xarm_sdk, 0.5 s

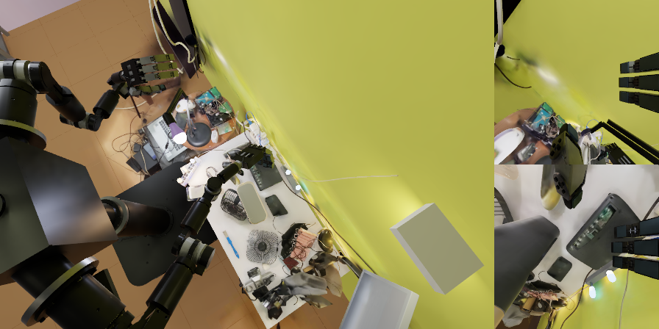R 553 -88 66, -23 -58 -79, -96 29 6, 94, tips -113 -48 141, -142 -150 129, -119 -174 136, -94 -194 129. L 416 444 295, 78 2 -63, 63 -1 78, 114, tips -112 42 144, -161 174 130, -136 196 129, -109 216 121. Camera 393 -329 1278, 13 22 -97, 85 -52 0
right.set_servo_cartesian([553.1, -88.1, 65.7, 175.3, -37.9, -103.8])
right.set_gripper_position(698)
right.move_thumb(-112.6, -47.6, 141.3)
right.move_index(-142.0, -150.3, 128.8)
right.move_middle(-118.8, -174.5, 135.5)
right.move_ring(-93.8, -194.2, 128.6)
left.set_servo_cartesian([415.6, 443.7, 295.4, 129.1, -1.1, 90.7])
left.set_gripper_position(850)
left.move_thumb(-111.6, 41.5, 143.9)
left.move_index(-160.6, 174.1, 130.0)
left.move_middle(-135.8, 196.5, 129.2)
left.move_ring(-109.5, 215.8, 121.2)

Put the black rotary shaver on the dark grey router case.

right.set_servo_cartesian([534.9, -96.2, 61.6, 173.0, -38.9, -102.7])
right.set_gripper_position(694)
right.move_thumb(-112.5, -47.2, 141.4)
right.move_index(-142.5, -149.7, 121.7)
right.move_middle(-118.6, -174.2, 135.6)
right.move_ring(-94.3, -194.8, 128.4)
left.set_servo_cartesian([416.6, 442.9, 297.3, 129.1, -1.1, 90.6])
left.move_thumb(-111.6, 41.3, 144.0)
left.move_index(-160.5, 174.0, 130.1)
left.move_middle(-135.3, 195.8, 129.5)
